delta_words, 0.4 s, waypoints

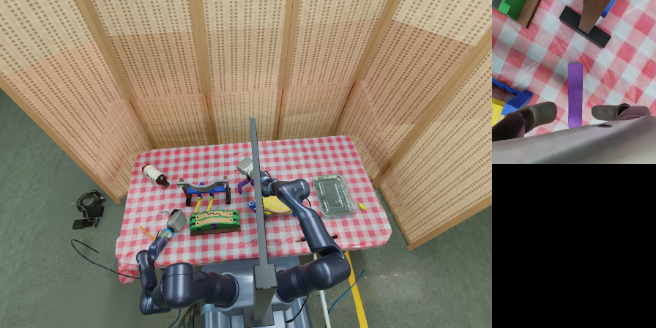R -27 1140 701, -13 99 -8, -57 -1 82, 36, tips -11 90 122, -27 120 149, -30 76 98, -43 78 82, -58 81 72. L -408 1271 518, -44 82 36, 70 6 71, 19, tips -3 92 115, 16 109 145, 17 78 90, 32 83 76, 51 85 69. Camera 1282, -2 83 56, 100 2 0

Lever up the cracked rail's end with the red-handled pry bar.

R right 0 open 4i500500500l500500500 L right 2 up 9 away 1 tipright 1 close 19
